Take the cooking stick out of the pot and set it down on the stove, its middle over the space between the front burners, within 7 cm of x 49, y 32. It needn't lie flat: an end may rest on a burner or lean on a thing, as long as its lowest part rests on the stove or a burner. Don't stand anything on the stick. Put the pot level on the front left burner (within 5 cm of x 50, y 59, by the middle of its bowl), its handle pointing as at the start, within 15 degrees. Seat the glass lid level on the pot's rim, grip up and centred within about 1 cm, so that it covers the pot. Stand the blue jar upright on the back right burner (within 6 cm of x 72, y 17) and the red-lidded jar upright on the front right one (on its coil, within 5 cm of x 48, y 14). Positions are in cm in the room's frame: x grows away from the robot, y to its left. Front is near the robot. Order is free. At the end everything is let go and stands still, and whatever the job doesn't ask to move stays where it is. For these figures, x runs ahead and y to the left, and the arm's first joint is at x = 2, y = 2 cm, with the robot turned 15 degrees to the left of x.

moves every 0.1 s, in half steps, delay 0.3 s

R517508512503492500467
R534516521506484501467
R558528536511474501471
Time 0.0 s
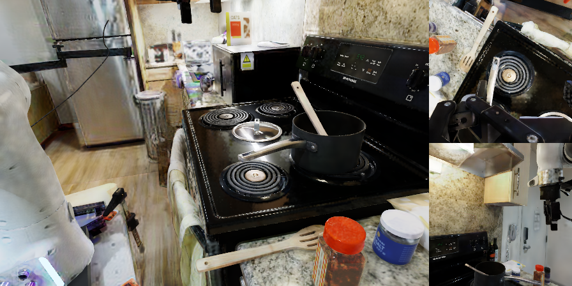C526 R493503387503598479436518575088e391444335

R573536545512468503481
R573536545514468505491
R575534548514468505500
R579532553516466505500
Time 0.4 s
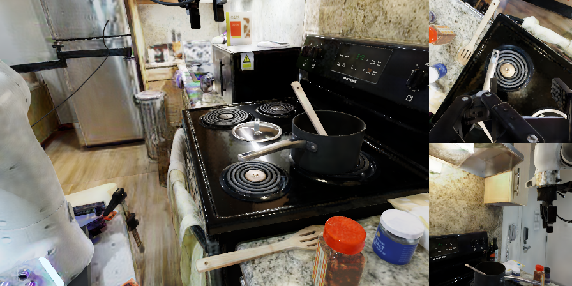C526 R497505389505598481431517570060e394443336

R576526552516466505500
R578526556516466505500
R582526558518464504500
R578526556515466503500
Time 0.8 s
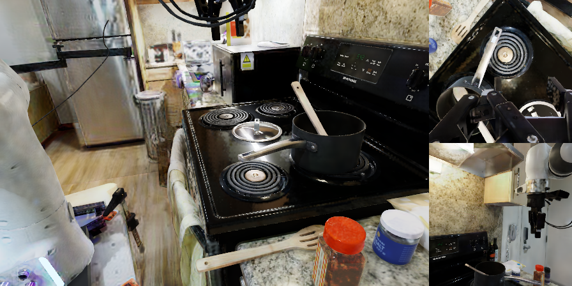C526 R507512395506599488420512559056e402441339

R581528556515466503500
R584528559515464503500
R581526556517466502500
R584526556517464502500
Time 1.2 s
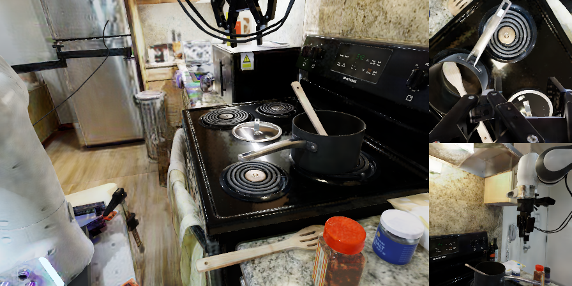C526 R518517402506600495411508545056e411440343

R587528557517464502500
R583526555515466503500
R587528557515466503500
R589528560517464502500
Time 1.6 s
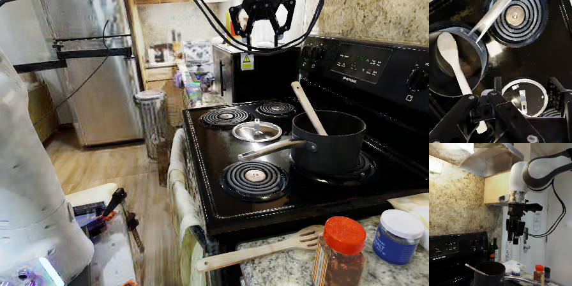C526 R528522409505600503405504530056e421441347

R587526557516466501500
R591528556516464501500
R594528556516464501500
R592526553516466501500
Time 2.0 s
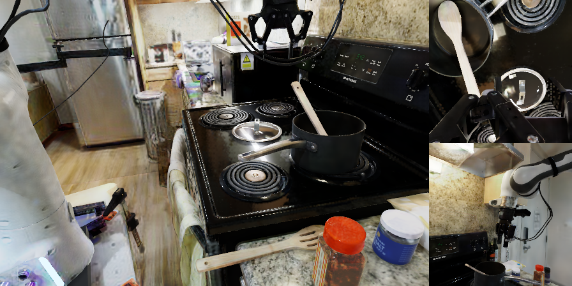C526 R538527416502600510401501513056e431443353

R588526548516468501500
R580524544514470502500
R569518540512474503500
R558512536512478503500
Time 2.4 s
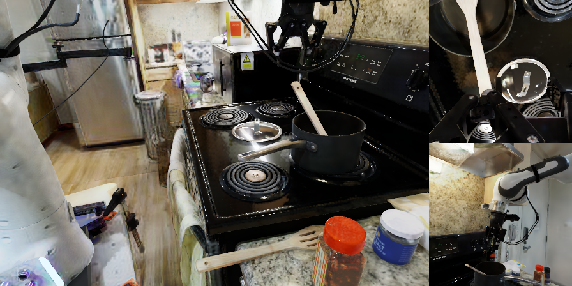C526 R547532422499599515400499498056e441447359

R546506530510482503500
R537502525510484503500
R530498522508486504500
R523496520508488504500
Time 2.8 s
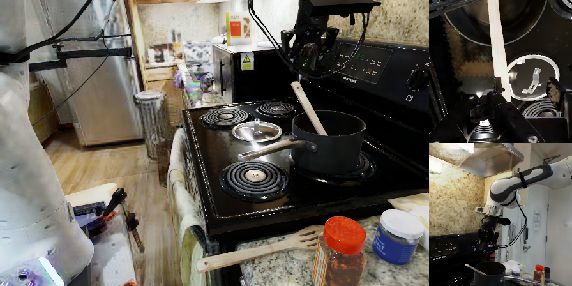C526 R557537427497598520401500485056e451453363

R522496518507488502500
R522498518507488502500
R522500518508488504500
R517498515508490504500
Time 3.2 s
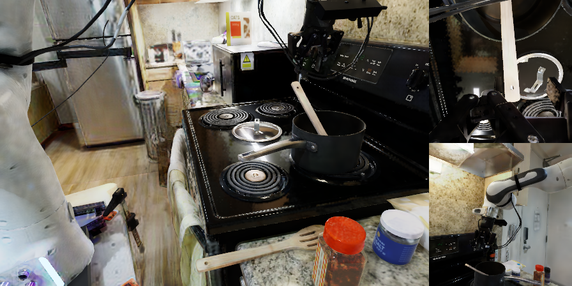C526 R561538429495598522402500480056e455456365

R514496512507494502500
R509494508507496502500
R506490508505496504500
R503490508505496504500
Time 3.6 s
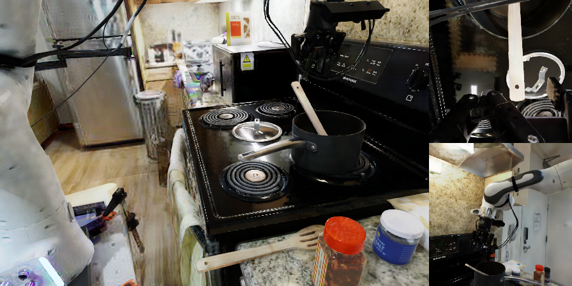C526 R563539431494597523403500476056e458458366

R503490508504496502500
R504494505
R502496503
hold
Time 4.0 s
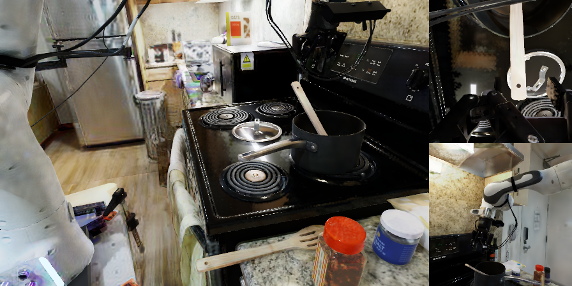C526 R564539432494597523403500475056e459459366

hold
hold
hold
hold
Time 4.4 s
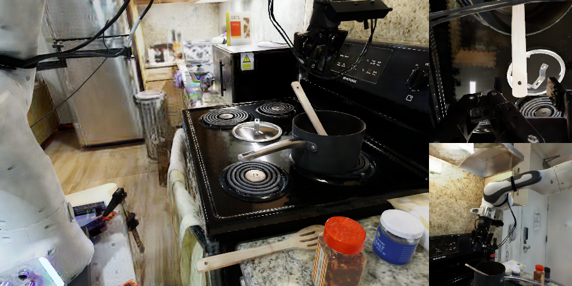C526 R564538432493597525403500474056e460460366

hold
R495526504
R492550509500498500500
R488574514
R489584519
R491580517
R491568515
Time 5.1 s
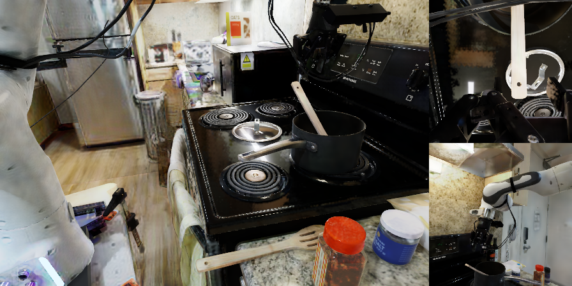C526 R564541433492597524404498473056e461461367

R493550511
R495538509
R496530508
R495526506
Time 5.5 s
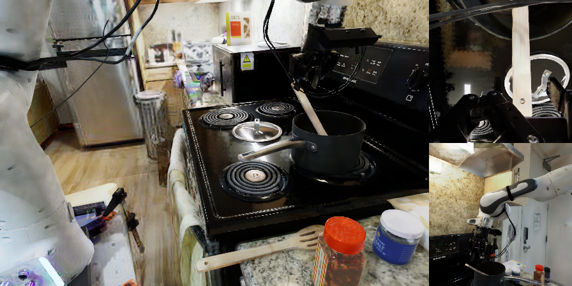C526 R562552435490597524404497472056e463463368

R495524506
R496524505
R496524505
R498524507
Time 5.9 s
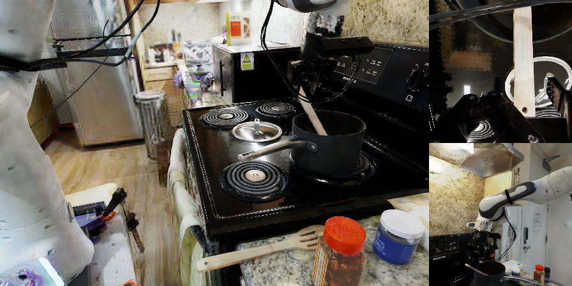C526 R562557436490597524404497472056e463464369

R496520505
R498514504
R497510502
R497506502
